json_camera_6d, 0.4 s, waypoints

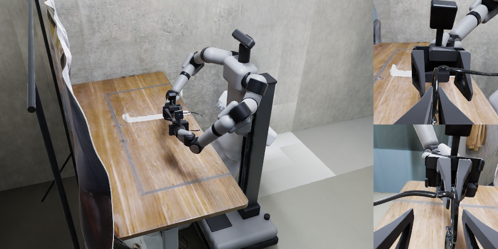R -54 -31 1911, 34 53 -77, -94 15 -31, 55. L -61 -26 1881, -25 -55 80, 97 -14 20, 6. Camera 1252, 0 -83 -56
{"right": {"position": [-0.054, -0.031, 1.911], "rotation": [0.053, -0.834, -0.549, -0.938, 0.147, -0.315], "gripper": 0.055}, "left": {"position": [-0.061, -0.026, 1.881], "rotation": [-0.004, -0.824, -0.566, 0.969, -0.144, 0.203], "gripper": 0.006}}

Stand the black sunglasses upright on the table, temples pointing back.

{"right": {"position": [-0.072, 0.024, 1.943], "rotation": [0.058, -0.830, -0.554, -0.909, 0.186, -0.374], "gripper": 0.035}, "left": {"position": [-0.061, -0.025, 1.881], "rotation": [-0.004, -0.824, -0.566, 0.969, -0.143, 0.201], "gripper": 0.000}}
